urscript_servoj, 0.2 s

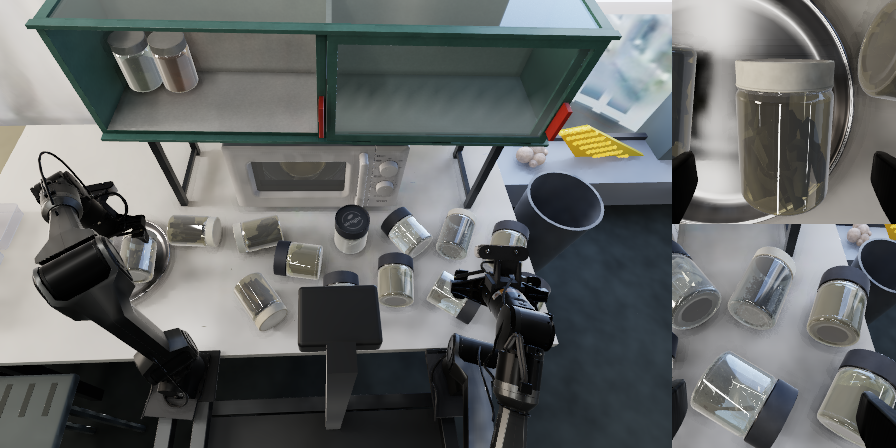R joints -17 19 -34 1 65 -9, 128 -324 217, 68 -17 -71, -15 -98 9, 99. L joints 41 95 -68 -6 65 31, 267 465 118, 10 -6 -99, 13 -99 7, 99. Camera -197 -5 918, 54 -3 -84, -1 -100 2
servoj([-0.2909, 0.3382, -0.5890, 0.0126, 1.1353, -0.1560]) # right
rq_move(0) # right
servoj([0.7185, 1.6496, -1.1862, -0.1043, 1.1413, 0.5403]) # left
rq_move(0) # left

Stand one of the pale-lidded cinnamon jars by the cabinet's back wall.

servoj([0.7055, 1.7891, -1.2099, -0.1103, 1.1171, 0.5386]) # left
